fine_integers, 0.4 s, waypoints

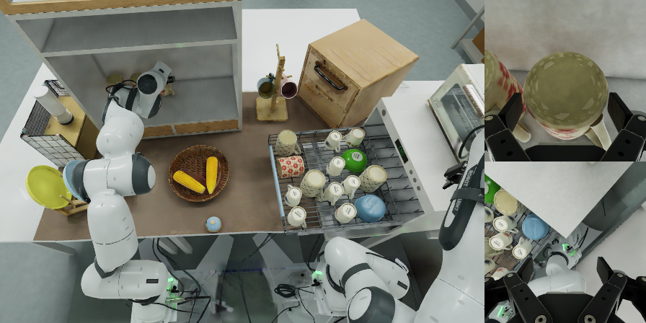R 137 -585 431, -1 0 -100, -73 -68 1, 88. L 881 370 182, 74 13 -66, 16 -99 -2, 88. Camera -89 18 1090, 49 -2 -87, -5 -100 0
13665,-58468,43108,28766,-12487,-74,8794,88080,37024,18207,-27792,-2062,-12641,8800

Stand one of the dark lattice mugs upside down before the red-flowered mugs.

13649,-58487,43117,28763,-12483,-75,8800,73134,32237,20935,-27796,-2283,-12893,8800
